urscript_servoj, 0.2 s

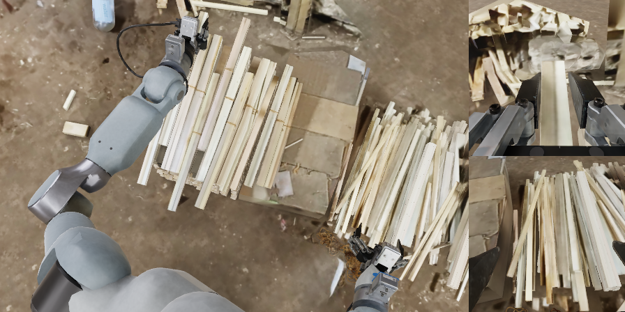R joints -90 66 22 116 22 -26 9, 431 -214 241, 83 12 -55, 15 -99 0, 101. L joints 53 -52 -23 -79 -43 16 -16, 668 501 320, 89 27 -36, 28 -96 0, 26. Camera 125 41 1330, 24 16 -96, 55 -84 0
servoj([-1.5720, 1.1482, 0.3856, 2.0188, 0.3794, -0.4477, 0.1537]) # right
rq_move(0) # right
servoj([0.9269, -0.9119, -0.4001, -1.3805, -0.7588, 0.2827, -0.2871]) # left
rq_move(191) # left

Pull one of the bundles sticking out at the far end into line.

servoj([0.9252, -0.9147, -0.4007, -1.3816, -0.7591, 0.2866, -0.2974]) # left
rq_move(255) # left
